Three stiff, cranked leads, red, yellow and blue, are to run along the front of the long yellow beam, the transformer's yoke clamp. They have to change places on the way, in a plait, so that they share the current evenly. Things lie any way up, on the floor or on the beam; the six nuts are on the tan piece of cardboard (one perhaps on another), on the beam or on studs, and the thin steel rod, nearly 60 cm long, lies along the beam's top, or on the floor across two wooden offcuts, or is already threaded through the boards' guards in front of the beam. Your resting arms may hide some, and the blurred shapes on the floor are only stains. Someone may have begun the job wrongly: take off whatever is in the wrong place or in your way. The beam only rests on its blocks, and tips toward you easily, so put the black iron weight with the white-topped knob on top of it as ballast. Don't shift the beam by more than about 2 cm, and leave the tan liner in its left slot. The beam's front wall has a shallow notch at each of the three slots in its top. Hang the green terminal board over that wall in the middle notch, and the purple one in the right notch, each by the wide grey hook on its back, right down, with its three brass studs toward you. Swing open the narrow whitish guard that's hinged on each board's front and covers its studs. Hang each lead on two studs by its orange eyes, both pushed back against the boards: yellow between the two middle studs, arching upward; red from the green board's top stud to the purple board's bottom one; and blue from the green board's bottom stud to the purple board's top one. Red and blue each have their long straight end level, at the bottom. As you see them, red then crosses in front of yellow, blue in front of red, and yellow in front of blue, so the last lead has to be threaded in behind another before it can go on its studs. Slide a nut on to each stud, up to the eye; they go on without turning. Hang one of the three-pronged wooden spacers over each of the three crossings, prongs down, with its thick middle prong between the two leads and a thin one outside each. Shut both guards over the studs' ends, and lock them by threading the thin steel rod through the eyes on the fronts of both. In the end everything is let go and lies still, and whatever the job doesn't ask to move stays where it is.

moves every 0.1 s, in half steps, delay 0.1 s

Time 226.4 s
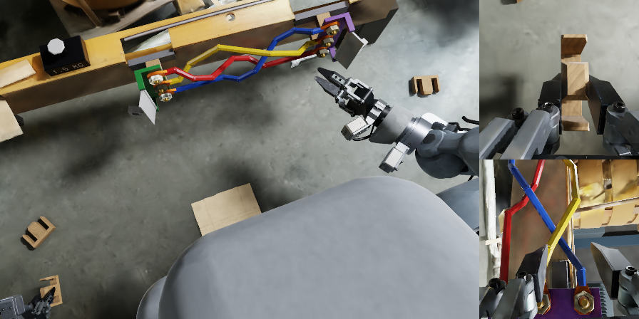C580 R541718336419507558496400507042e646635277 L384779217509584554594475524020e402632153

R469504470496486499500 L531478534504496484490
R458508459496480499500 L545474538505494476490
R469504470496486499500 L531480534507498483490e506506496
R468504472496488499500 L530480533506498485490e507508494
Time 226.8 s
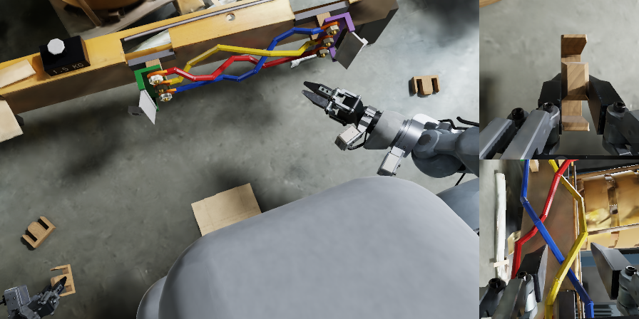C580 R534720329413510549493401509042e645635277 L392775224518581556589462526020e401631153

R460508460496482499500 L541474542506494479490
R469504470496486499500 L531478536507496483490
R468504472496486499500 L533480537505496483490
R459506462497480497500 L543476539505494476490
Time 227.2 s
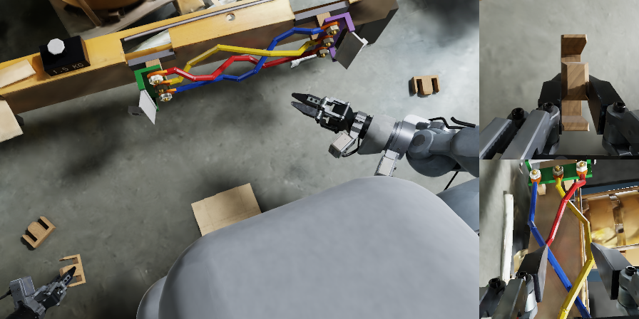C580 R528721323409513540491401511042e645636277 L399771230526576560582450527020e402633153

R468504472496486499500 L534480533505496483490
R468504472496488499500 L534480533504496484490
R460508460494482498500 L546476540505494478490
R467502469496486499500 L536480534507496483490
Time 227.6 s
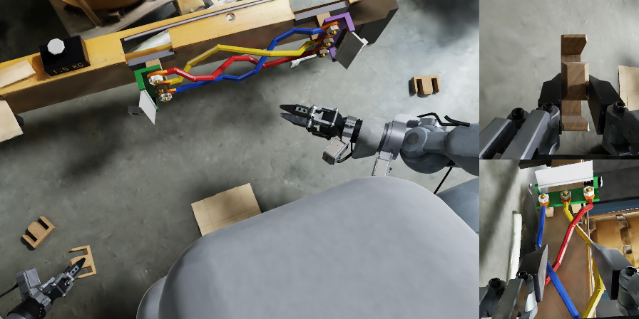C580 R521722316406516529488402513042e644638278 L407767236534570562574439529020e402634153

R468502472498486499500 L535480531507496483490
R460508460496482499500 L545476538505494476490
R468506472496486499500 L532480532505496483490
R469504470496486499500 L533478535505496483490
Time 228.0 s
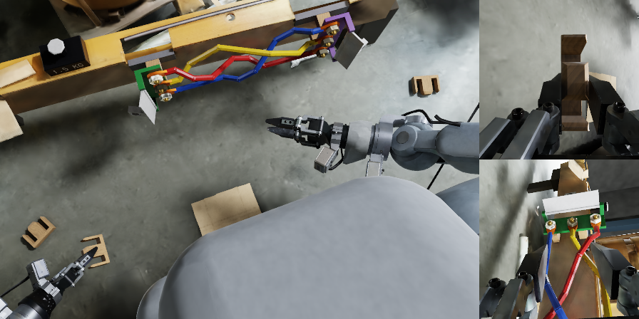C580 R515724309403517519485402514042e643641278 L415763242541563566563428529020e403637153

R460506460497482497500 L544474539505494476490
R467502469498486499500 L537480532507496483490e514524493
R468502472498486499500e493524495 L534480533507496483490e516526493
R462508461495482496500e491532496 L544474541505494476490
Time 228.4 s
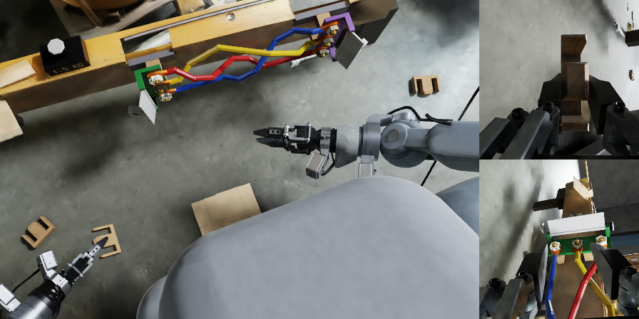C580 R508725302402519508482403515042e642645279 L422760248547555569553420529020e404641152

R469504475496488499500 L531478534505496483490
R467500474498486499500 L534478533505496483490
R460506465497480497500 L542474541507494477490
R468502477498486499500 L535480531507496483490
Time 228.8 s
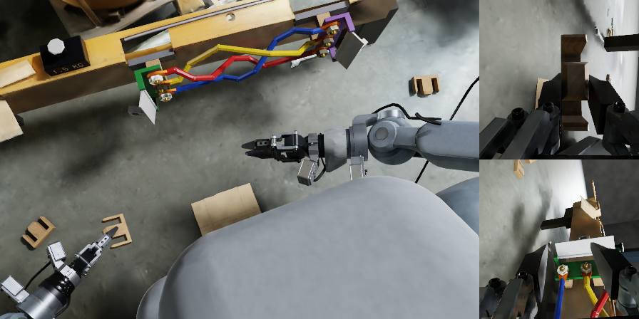C580 R502726295402521496478404516042e640650278 L430755255552547572540413528020e407646152

R469504475498488499500 L534480533505496483490
R464512462497482497500 L544472541505494476490
R471506471498486499500 L534478533505496483490
R471506475498486499500 L535478531505496483490
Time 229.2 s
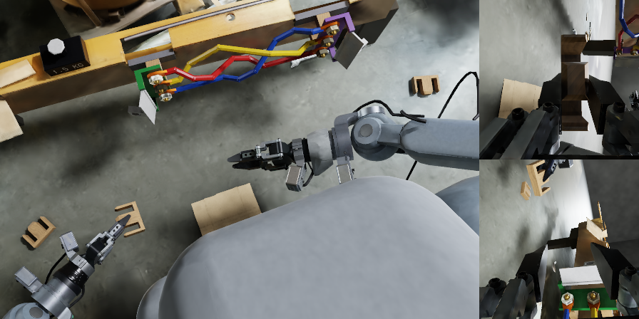C580 R495727288404522486476404516042e637656280 L438751261555537575526407526020e409651152

R464512462495482496500 L542474541507492477490e502524512
R468506472496486499500 L535480531505494483490e494514515
R488502493 L536480529505498483490
R500504504 L543474539506496479490
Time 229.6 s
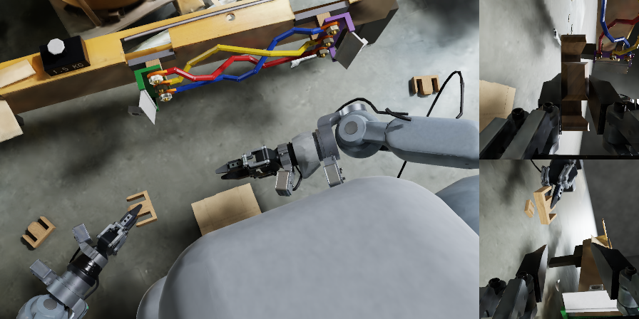C580 R490728283406522476473405516042e633661281 L445747267556527578513404524020e410655154

L533480531505496483490
L533480531505496483490e498518514
L539474542505494478490e501524520
Re497492512 L534482529504496484490
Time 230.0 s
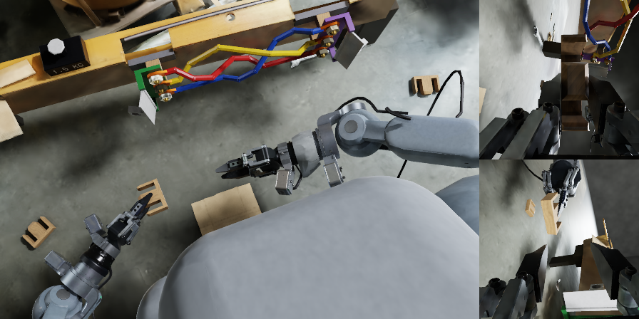C580 R490728283406523476473405516042e633661282 L452743274557517581499402522020e412660156

Re499492513 L533482526504496484490
L531480530505494483490e502522516
L533480531505496483490e498522521
L521488517502500490490
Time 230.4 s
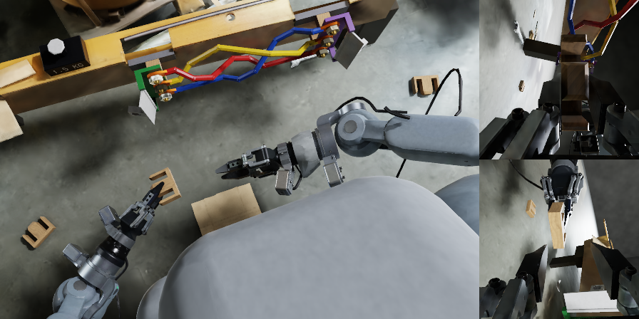C580 R490729283406523476473405516042e633660283 L459740279556508583486403519020e414665158

L516490515502498490490
L515490517504496491490
L515490517504496491490e493508517
L510492513500498494490e484502519
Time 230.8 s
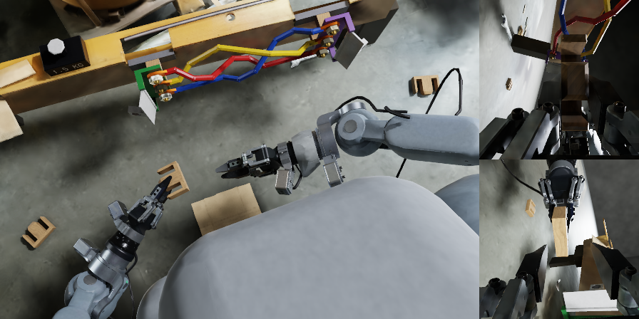C580 R490728283406523476473405515042e633660283 L463737282555503584479404517020e415668160

L509496510500500496490
Re500492511 L511494511502498494490
Re499492513 L510492513502498494490
L509494510502498494490e490504515
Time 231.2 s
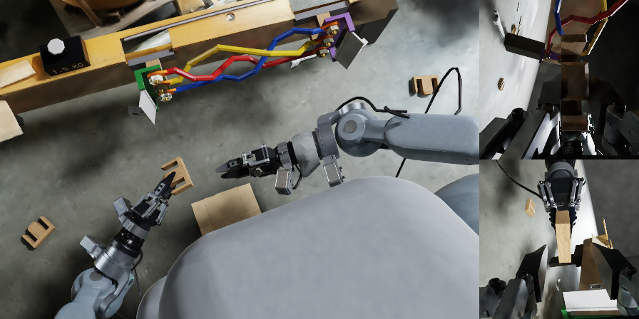C580 R490728283406523476473405516042e633659284 L466736284554500584475404516020e414669162

L503496508e483498517
hold
L497500501
L495500502
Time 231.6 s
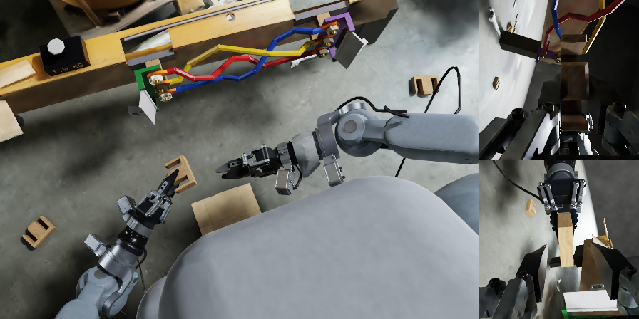C580 R490728283406523476473405515042e633659284 L467736285554498584473405515020e412669164

L495500502
L495500502
hold
hold
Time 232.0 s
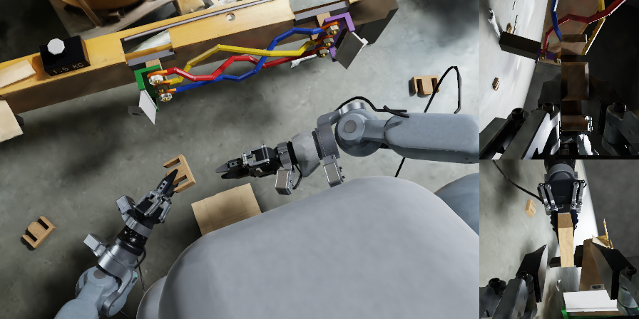C580 R490728283406523476473405515042e632659285 L467736285553498584473405515020e412669164

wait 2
R483504495502502501500
R465510490
R454512481
R457512485502500501500
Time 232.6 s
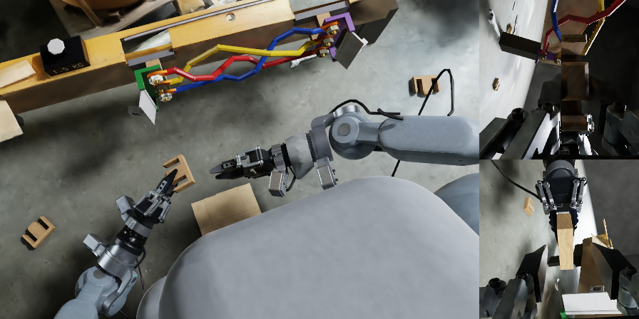C580 R485729282405523477474405515042e631662285 L467736285553498585473405515020e412669164

R470508490
R476508490
R477510493
R477506493
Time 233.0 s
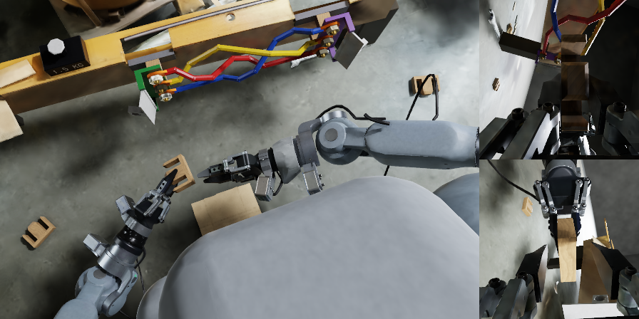C580 R479731280405522478474405515042e627667285 L467736285553498585473405515020e412669164

R481506494
R489504496
R489504496
R486504497
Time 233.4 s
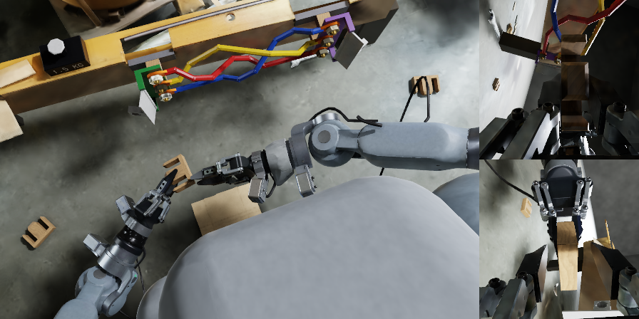C580 R476732280405522478474405514042e625670285 L467736285553498585473405515020e412669164

R485504494
R487504495
R493504497
R496502499
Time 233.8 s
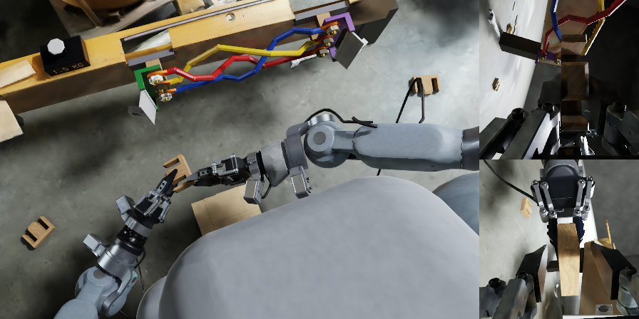C580 R474732279405522478474405514042e623671285 L467736285553498585473405515020e412669164

hold
hold
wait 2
R498500499500500500460
R498500499500500500460
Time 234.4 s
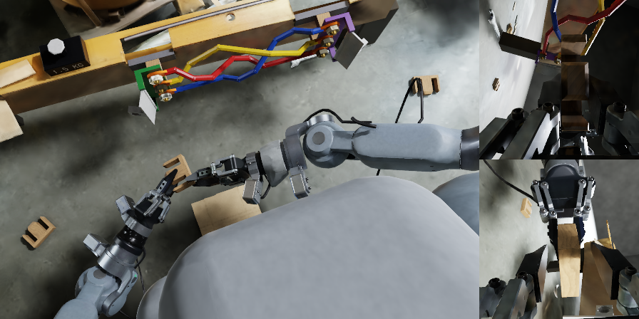C580 R473733279405522477474405514037e623671285 L467736285553498585473405515020e412669164

R500500500500502500469
R500500500500502500481
R500498500500500500481
R500498500500500500481
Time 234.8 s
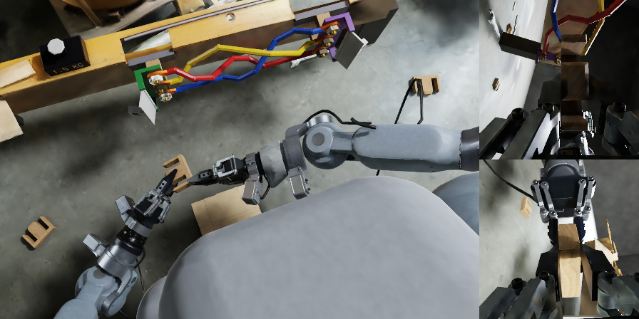C580 R473733279405523478474405514020e623671285 L467736285553498585473405515020e412669164

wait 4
R513490516504494489490 L500500500500500500540
R524480531511488478490 L500500500500500500540
R532468549518484473490 L499498502500500500540
R528460548518482473490 L499498502500500500540
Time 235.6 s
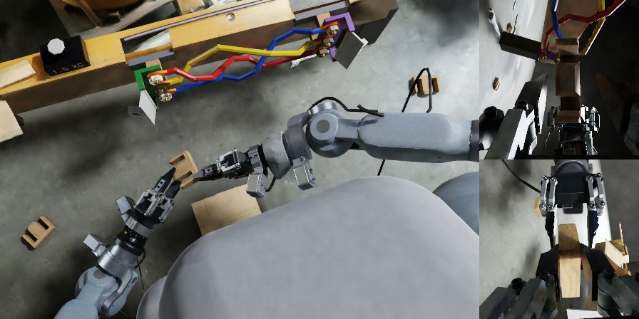C580 R477732282410535474462408509020e625666288 L467736285554498584473405515050e412669164

R529458551518482473490 L487500480500500500537e479482504
R529460551517482474490 L474500457500500500526e471468501
R528462552519484473490 L467506442497502501512
R530464553520486471490 L465508436
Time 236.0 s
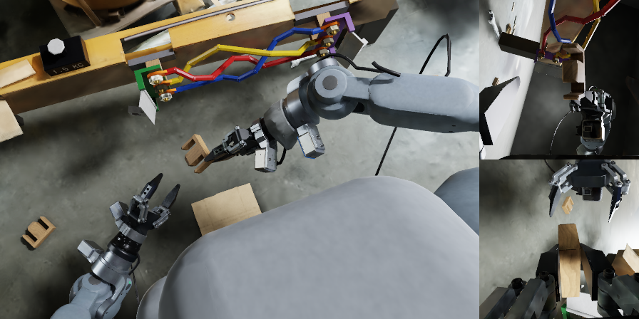C580 R484726291423556468443418494020e626657296 L463735281553498585473405514092e408665164

R529466551522488472490 L467508442500514511500
R529470551522490472490 L469508449503526520500
R530476549522492472490e482466540 L467502465503528525500
R528480548524494473490e479468541 L470502473503528525500
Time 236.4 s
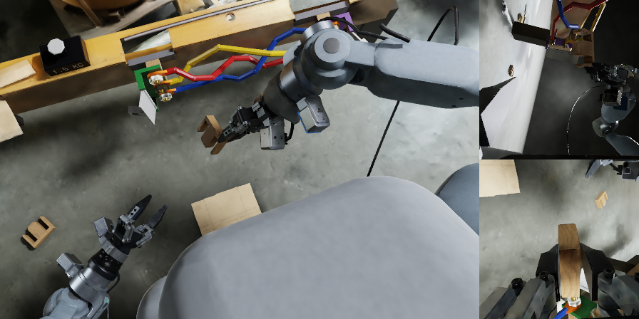C580 R492721301440575472428434478020e624652303 L457736270563503578484403516093e402657165

R528488542525498471490 L476498475506530524500
R527490539525500471490 L474500474505530526500e461458534
R525492534526502474490 L472500474505530526500e461456534
R524496536527504476490 L475500471505530526500
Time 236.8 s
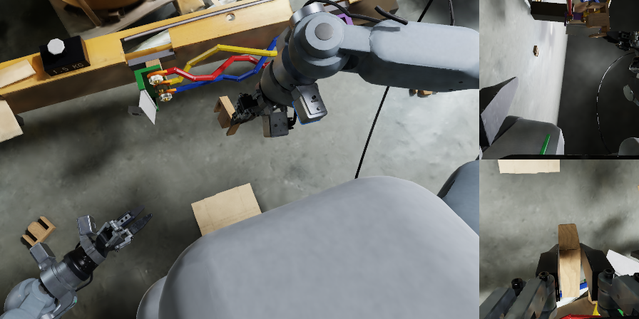C580 R499720310458590486416456469020e619647309 L452736264577513563505401514093e395649170

R524500531527506476490 L476502473503530525500
R524502531527508476490 L476502473503530525500
R525502529527506476490 L477500478506530524500
R525504529527506476490e456480539 L476502480506530524500
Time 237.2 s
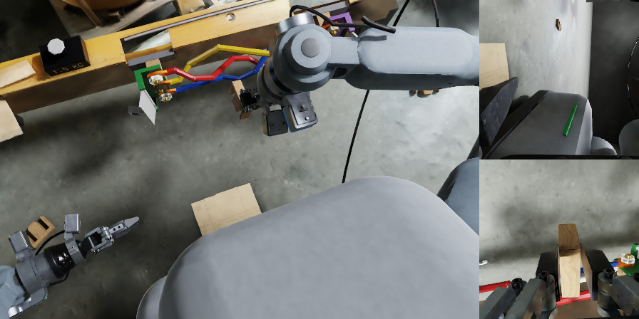C580 R505720317475597507408478467020e613647314 L447737258585527546526404508093e390642175

R525504529527508476490e451472543 L473502481507530525500
R528504533528508474490 L473504482507530525500
R514502519515504484490 L474506485507530525500
R501502503e484468519 L473506487507528525500
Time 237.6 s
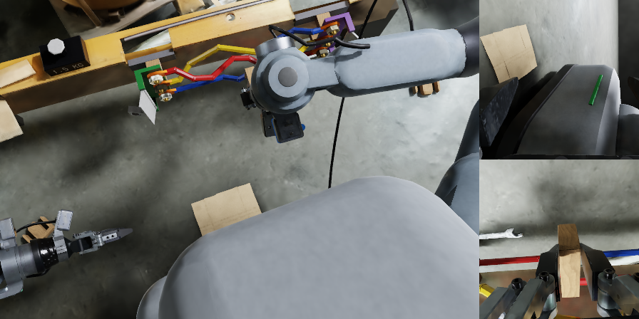C580 R510721323492597525404499471020e605644321 L441739253587541528544410496093e387637177

R500500504e493456519 L472506489508528523500
R501500507 L472508489508530523500
L473510491507530525500e492488514
Re493464512 L473510493509530525500e492486514
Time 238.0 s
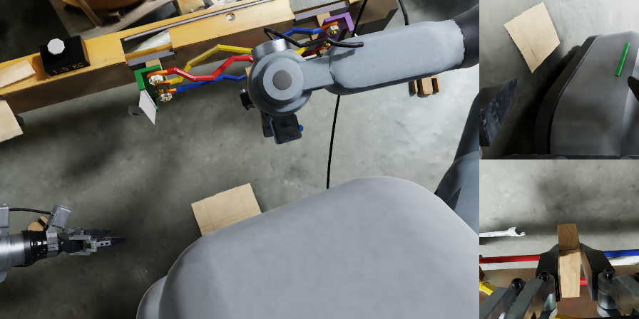C580 R510721324493596525404501471020e603639324 L435741250583555513556420481093e386635179

Re489450517 L472514489510530523500
R502498505 L473514491510530523500
L473516491508530523500
Re490456513 L473514491510530523500
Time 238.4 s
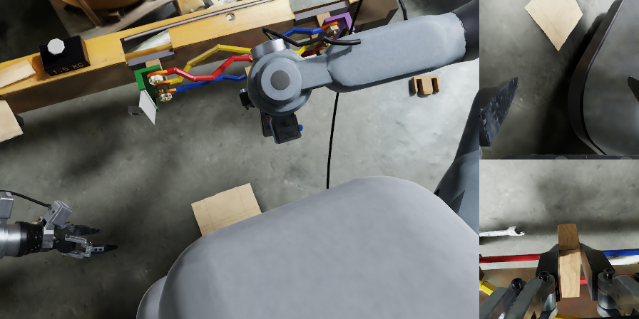C580 R510721324493596526404501471020e602634325 L429745247573569499564432463093e385633181

Re487446516 L475514492511528522500
R503498503 L474514490510530523500
L473516491510530523500
Re487460510 L475516492509530521500
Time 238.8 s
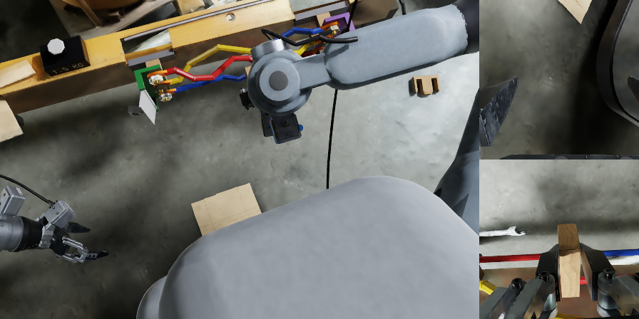C580 R510721324493596526404501471020e600629327 L422748245559581491564447445093e385632182

Re485450511 L474516490509532521500
R501498503 L476516490511532522500
L476516490511530522500
L475516488509532521500
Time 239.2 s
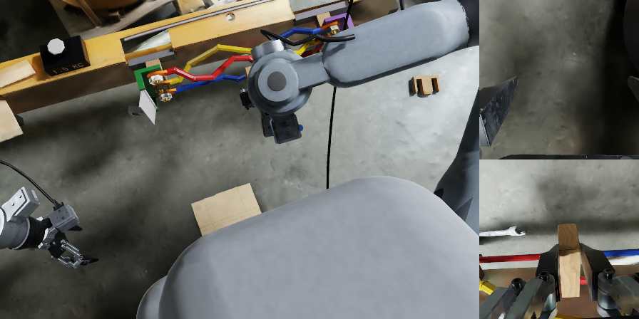C580 R510721324493596526404501471020e599624328 L416752244542590486558462428093e384631182

Re485458509 L475516488510532519500
Re484454509 L476516490511532520500
R502498505 L475516488511532522500
L478518485510532519500
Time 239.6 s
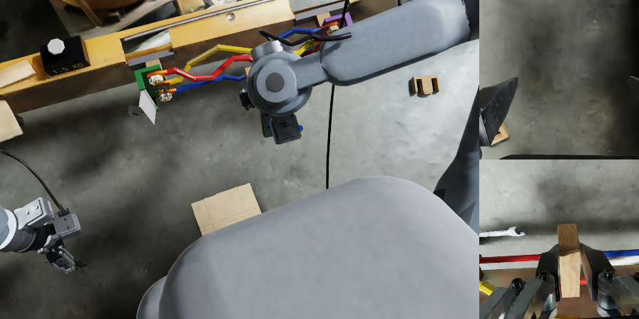C580 R510721324493596526404501471020e597620329 L409755242523596486544476414093e384629182

L477520487508532518500
Re487466506 L475522488508532518500
Re485462505 L478522491510532519500
R502498505 L476524490508532518500
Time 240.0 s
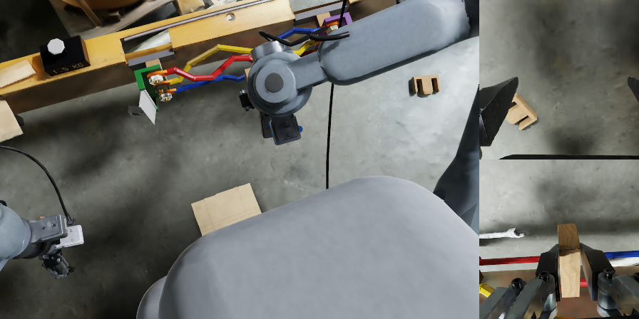C580 R510721324493596525404500471020e596618329 L402759241506599489526488404093e384627181

L476526490508532518500
L474528494509532516500
Re488474502 L477530493507534516500
Re488472504 L473532493508534518500
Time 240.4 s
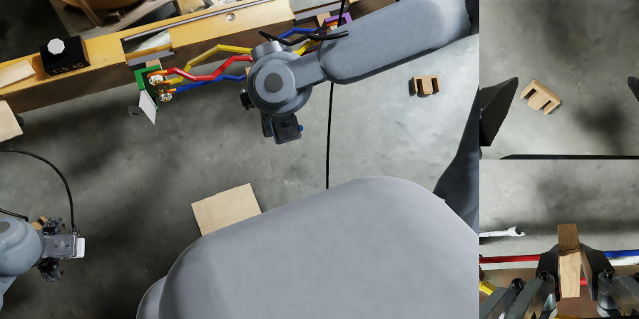C580 R510721324493596525404501471020e596615330 L395764241490599497503497400093e384627181

L474534496508532518500
L473536493506532517500
L468538498507532516500
L467540495505532515500
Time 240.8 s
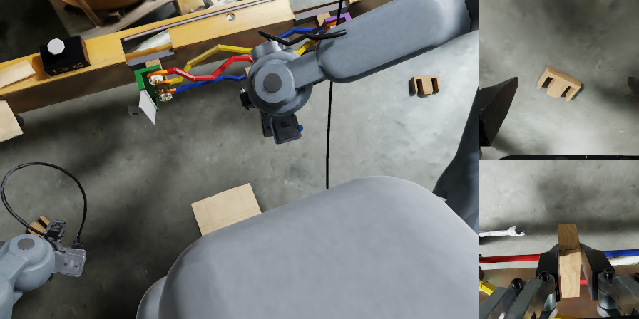C580 R510721324493596526404501471020e594613330 L388770242477597508479503402093e385630180

Re490478503 L469536496504530517500
Re488478502 L475532497503524514500
L480528496504520510500
L487516495502510505500
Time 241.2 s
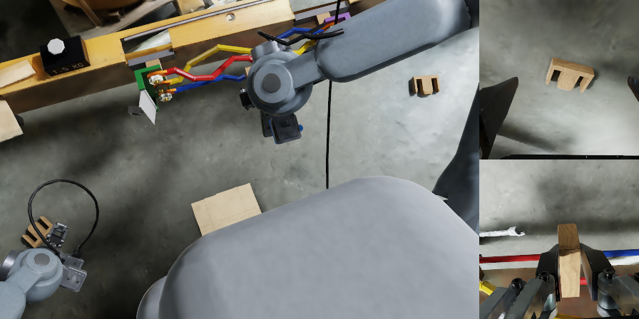C580 R510721324493596526404501471020e593610330 L383776243469594517459503409093e385633180

L489514491500508504500
L489512500502510505500
L489516496501510507500
L490514498502510505500
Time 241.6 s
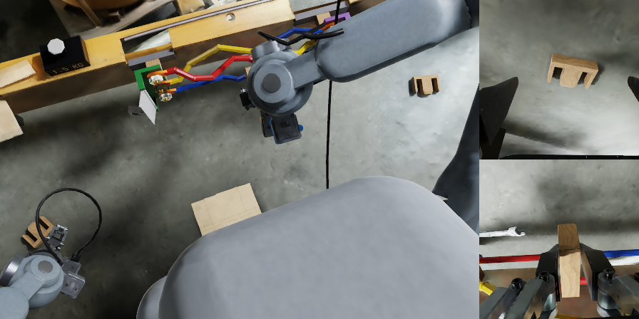C580 R510721324493596526404501471020e593610330 L380779243467592521452503412093e386635180

Re493484501 L492514499500510504500
Re491484501 L488512497500510504500
L493512495500508504500
L496506494
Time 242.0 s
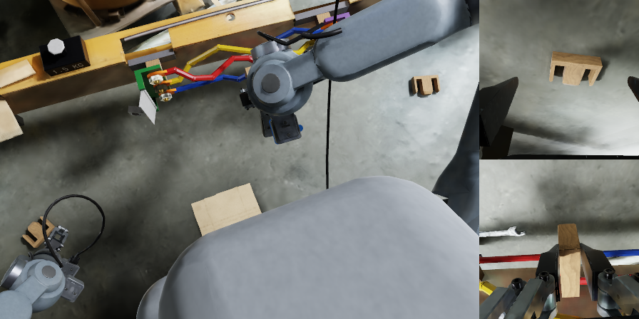C580 R510721324493596526404501471020e592608330 L378781244465590525446502416093e386636180

L502504494
hold
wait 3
L494506500501504503500
L488510502502510505500
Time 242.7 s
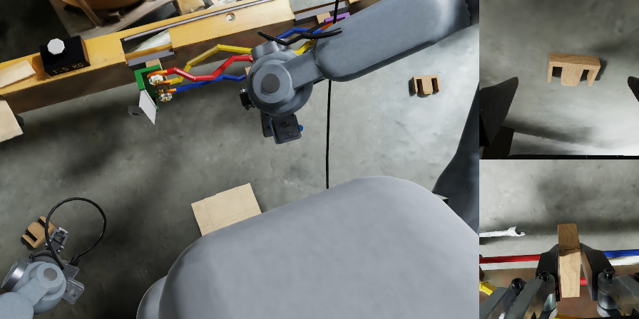C580 R510721324493596526404501471020e592608330 L378781244465590525444502417093e386637180

L487514501502510505500
L489512500502510505500
L488512502502510505500
L487512499502510505500
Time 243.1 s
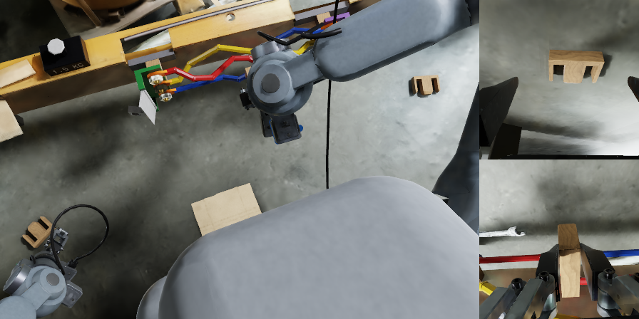C580 R510721324493596526404501471020e592608330 L376784244463588530438501421093e387639180

L489510500503506503500
L494504498
hold
hold
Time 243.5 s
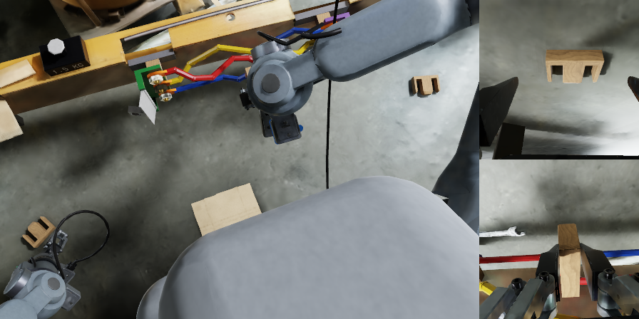C580 R510721324493596526404501471020e592608330 L374785244463587532436501424093e387640180

hold
R493502523500496500490
R484504545
R480504565502496501490
R477504568501494503490
R478508565501494503490
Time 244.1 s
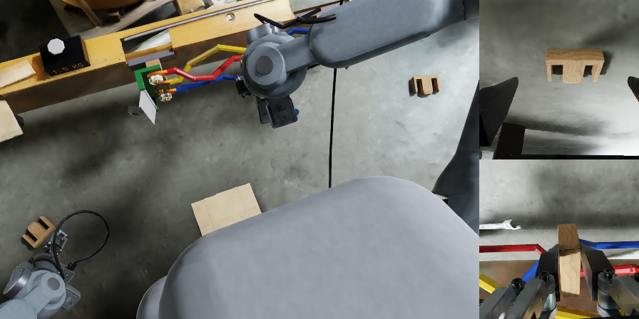C580 R507722332492597525405500467020e591608330 L374785244463587532435501424093e387640180

R483512558
R492520531
R497528512e499526504
R502534501e499530502
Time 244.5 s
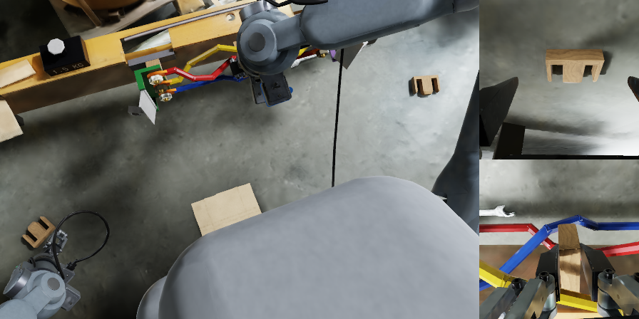C580 R504725341490596525406499466020e590609331 L374785244463587532435501424093e387640180

R500532500
R499524502
R500520500
R502518501
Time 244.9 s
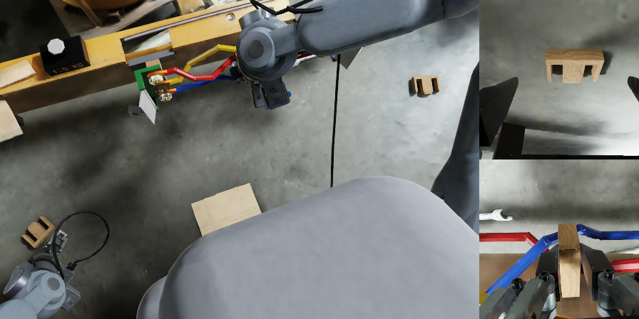C580 R504730341490596525406499466020e589613331 L374785244463587532435501424093e387640180

R500518500
R502518501
R502516501
R502514501
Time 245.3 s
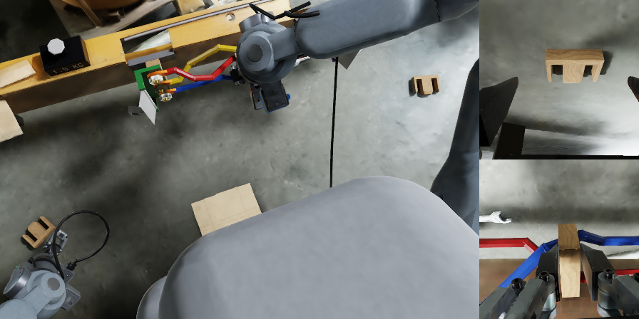C580 R504734341490596525406499466020e589615332 L374785244463587532435501424093e387640180

R500508500
R500504500
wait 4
R502502501500498500514 L490516504497502501500
R502502501500498500509 L480532507
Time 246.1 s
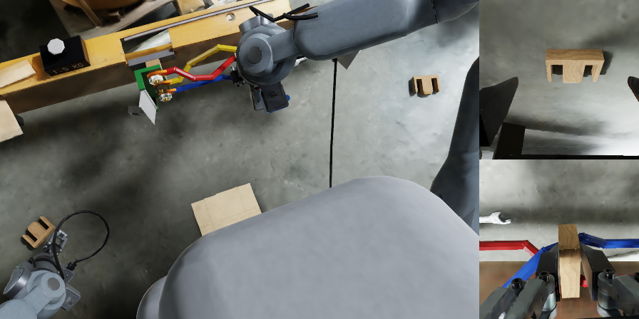C580 R504735341490596525406499465020e588616332 L374785244463587532435501424093e387641180

R502502501500500500508 L471542514
R502500501 L464546514
R502480494 L467544517
R504464491 L471538514
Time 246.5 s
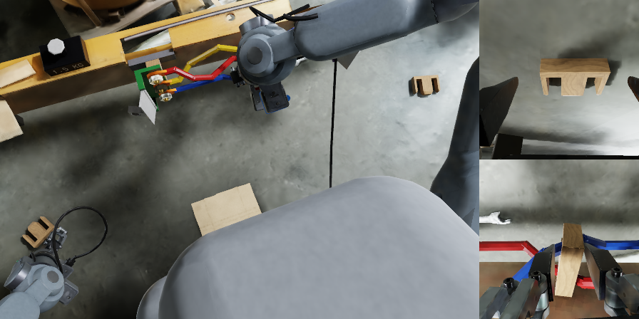C580 R505735340490596525406500465028e588615332 L370794247463587532434500424093e389647181

R499466493 L480524511
R498472495 L486512507
R500474494 L491508507
R499472493 L493508506
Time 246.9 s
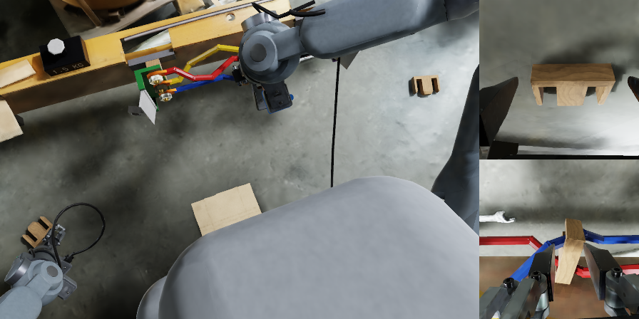C580 R506729339491596525406500466028e590613331 L367798248463587532435500424093e391652183

R499476493 L494506504
R498480495 L496506505
R498482495 L496506505
R498482495 L496506505
